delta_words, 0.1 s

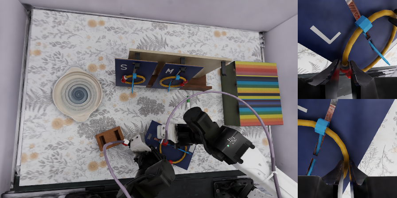R 219 621 -61, -47 88 -7, 0 8 100, 7. L 168 620 -144, 41 83 38, 66 -56 50, 14. Camera 702, 19 97 12, 98 -19 0

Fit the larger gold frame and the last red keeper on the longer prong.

R up 1 tipaway 0 close 7 L left 2 away 3 tipaway 0 close 14
